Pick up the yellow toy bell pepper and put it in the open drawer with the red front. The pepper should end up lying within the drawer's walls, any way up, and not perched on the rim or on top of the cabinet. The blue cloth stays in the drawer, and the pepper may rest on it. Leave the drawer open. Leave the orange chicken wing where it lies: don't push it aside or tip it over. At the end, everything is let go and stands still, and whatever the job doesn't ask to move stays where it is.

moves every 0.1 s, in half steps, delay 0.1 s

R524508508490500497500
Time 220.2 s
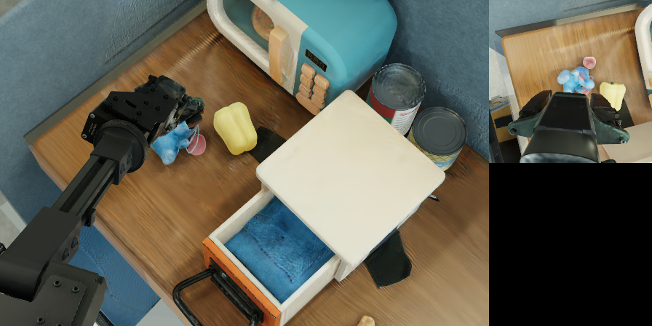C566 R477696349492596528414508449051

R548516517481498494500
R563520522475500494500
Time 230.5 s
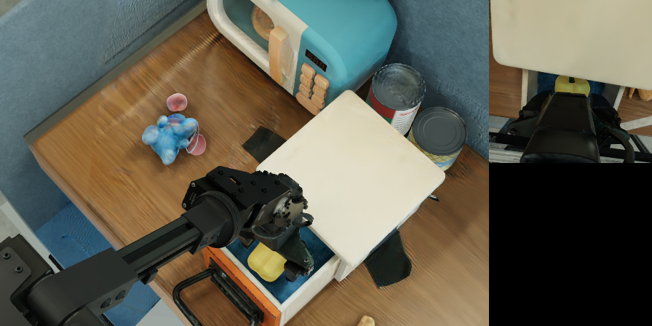C566 R506702314500600499419501559050

R498466505
R496430512502500499500
R497406510
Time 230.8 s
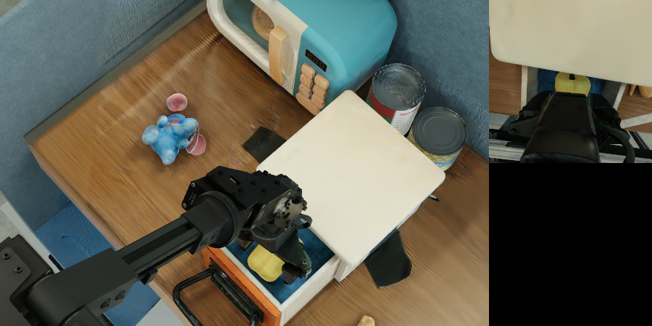C566 R505699312497600496420500560050

R501390510505498496500
R498432507
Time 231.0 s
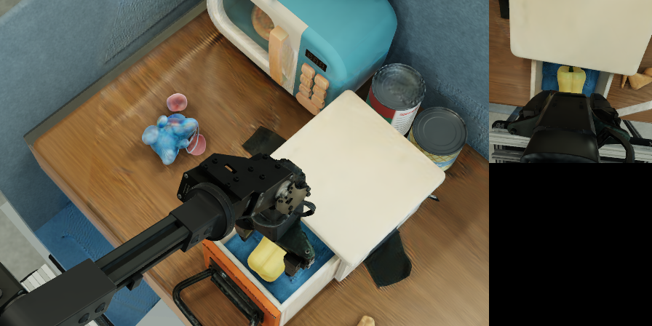C566 R506688312498600496420501560050

R501474508506498498500
R498492505
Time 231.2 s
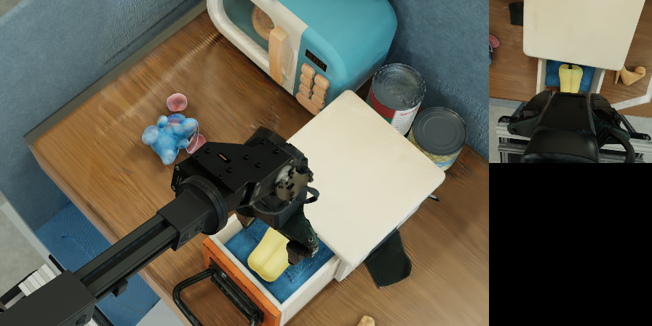C566 R506685313500600498420501560050

R498494505
R498494505
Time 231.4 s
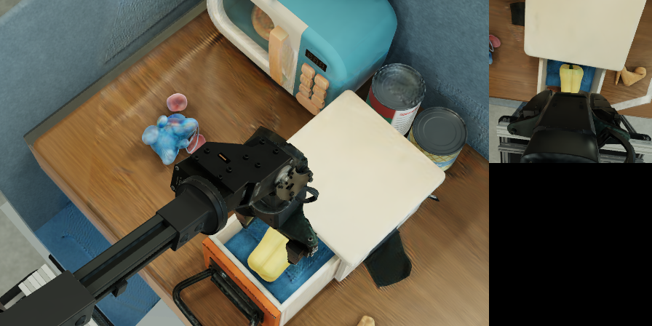C566 R506685313500600499420501560050

R498494505
R499496503
hold
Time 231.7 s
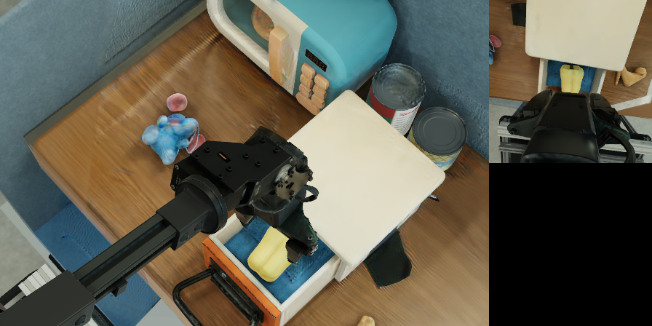C566 R506685313499600499420500560050

hold
hold
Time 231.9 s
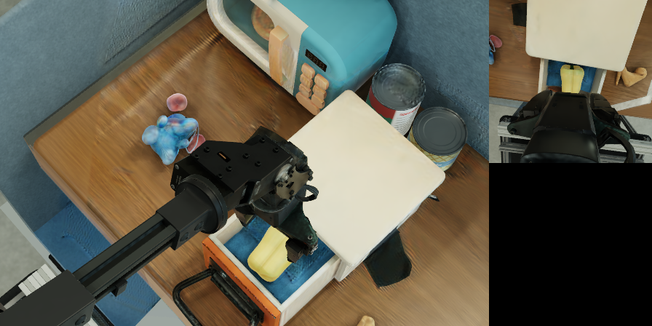C566 R506685314499600499420500560050

hold
hold
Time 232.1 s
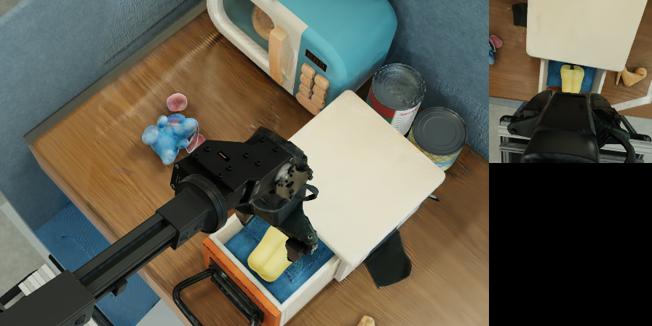C566 R506685314499600499420500559050

hold
hold
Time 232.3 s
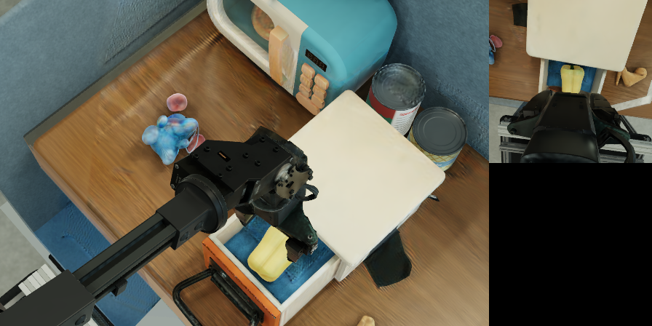C566 R506685314499600499420500559050

hold
hold
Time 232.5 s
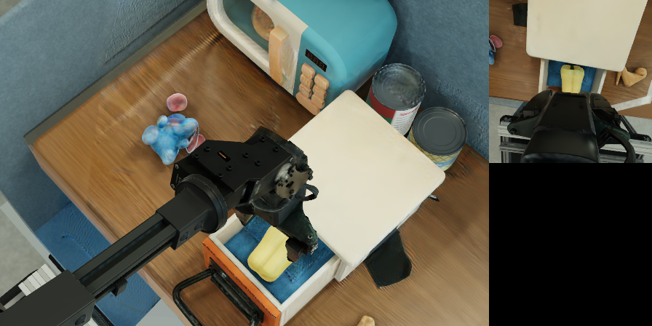C566 R506685314499600499420500559050

hold
hold
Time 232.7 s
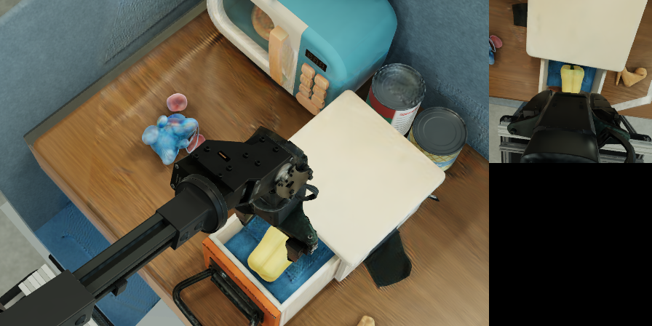C566 R506685314499600499420500559050

hold
hold
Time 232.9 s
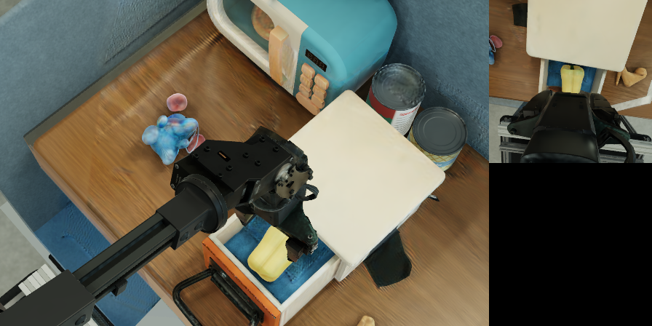C566 R506685314499600499420500559050

done
